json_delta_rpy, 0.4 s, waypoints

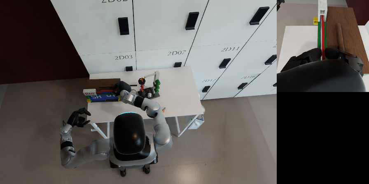R 378 108 146, 9 76 -65, 100 -6 8, 4, tips -13 80 123, -13 93 121, -50 44 58. L 212 259 138, -2 -99 -14, 100 -3 2, 28, tips 9 65 123, 11 101 130, 46 41 54. Camera -126 -34 1085, 46 -1 -89, -7 -100 -2

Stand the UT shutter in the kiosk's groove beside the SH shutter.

{"right": {"position": {"x": -0.9, "y": -0.8, "z": -5.6}, "rotation": {"roll": -0.3, "pitch": 0.5, "yaw": 0.1}, "grip": 0.00, "thumb": {"thumb_x": 0.0, "thumb_y": 0.1, "thumb_z": -0.1}, "middle": {"middle_x": 0.0, "middle_y": 0.0, "middle_z": -0.1}}, "left": {"position": {"x": -0.1, "y": -0.1, "z": -0.1}, "rotation": {"roll": 0.0, "pitch": -0.1, "yaw": 0.0}, "grip": 0.36, "thumb": {"thumb_x": -0.1, "thumb_y": 0.3, "thumb_z": 0.0}, "index": {"index_x": -0.1, "index_y": -0.3, "index_z": -0.1}}}
